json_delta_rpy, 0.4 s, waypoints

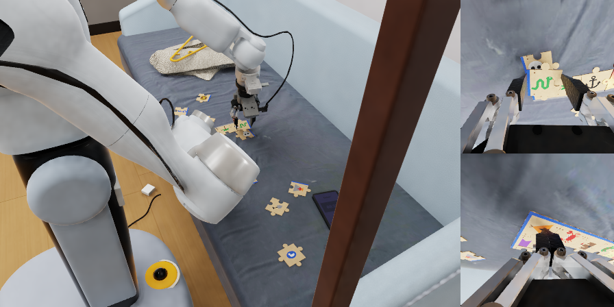R 397 84 11, 42 22 -88, -47 88 0, 0. L 545 290 43, 2 13 -99, -98 17 0, 50. Camera 81 -682 823, 30 70 -64, 92 -40 -1

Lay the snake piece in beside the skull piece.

{"right": {"position": {"x": 0.0, "y": -0.2, "z": 0.0}}, "left": {"position": {"x": 7.6, "y": -38.5, "z": -7.6}, "rotation": {"roll": 0.0, "pitch": -0.1, "yaw": 7.1}, "grip": 0.40}}
